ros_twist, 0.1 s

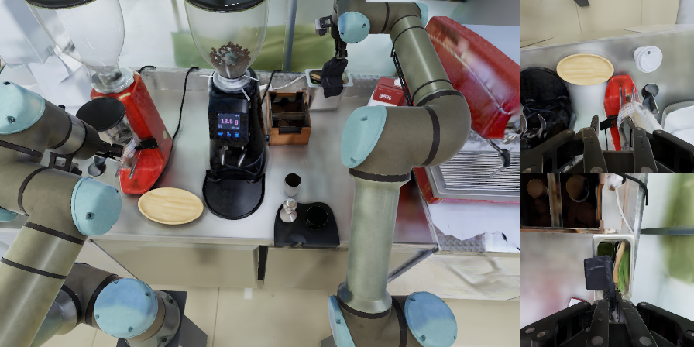R 834 -207 278, 26 -14 -95, 96 8 26, 9. L 317 418 343, 42 2 -91, 11 99 7, 38. Camera -114 49 934, 55 0 -83, 4 -100 2

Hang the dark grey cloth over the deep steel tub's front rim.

right_twist: {linear: {x: -0.010, y: -0.003, z: -0.032}, angular: {x: 0.00, y: 0.03, z: 0.00}}
right_gripper: {position: 0.000}
left_twist: {linear: {x: 0.000, y: 0.000, z: 0.000}, angular: {x: 0.00, y: 0.00, z: 0.00}}
left_gripper: {position: 0.038}
